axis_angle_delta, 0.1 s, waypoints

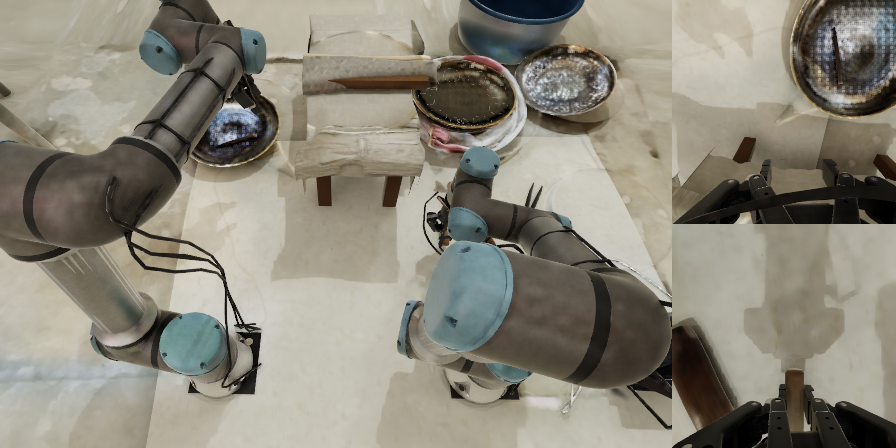R 334 -261 50, 0 0 -100, 11 99 0, 20. L 584 241 283, 3 -33 -94, 99 16 -2, 59. Camera -175 19 986, 50 2 -87, 2 -100 -1

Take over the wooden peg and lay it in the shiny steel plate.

right position: 0.0 0.0 0.0; rotation: 0.10 -0.60 -0.79 0.2; gripper: 0.0
left position: -6.9 -4.1 8.0; rotation: -0.81 -0.19 -0.56 10.4; gripper: 5.9
